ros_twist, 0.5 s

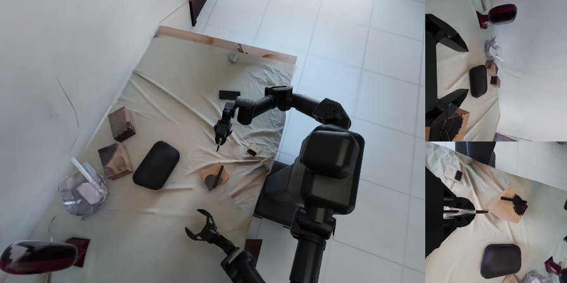R 467 -56 248, -2 47 -88, 100 2 -1, 10. L 478 381 303, 92 -25 -31, -26 -97 0, 92. Camera 386 303 1449, 10 -28 -96, -94 -33 0

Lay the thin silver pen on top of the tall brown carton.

right_twist: {linear: {x: -0.018, y: 0.269, z: 0.028}, angular: {x: 0.00, y: 0.02, z: -0.13}}
right_gripper: {position: 0.000}
left_twist: {linear: {x: 0.000, y: 0.000, z: 0.000}, angular: {x: 0.00, y: 0.00, z: 0.00}}
left_gripper: {position: 0.092}
